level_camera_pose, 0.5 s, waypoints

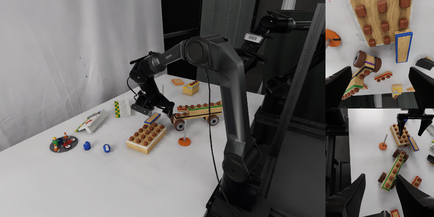R 300 236 776, -55 70 -45, -71 -11 70, 49. L -13 386 712, 27 87 41, -78 -6 62, 98. Camera 497, 0 47 88, 100 0 0
R575559444445570455429489570049 L497597428527587541422494562098

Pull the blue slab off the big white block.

L487600419523587544412499548100
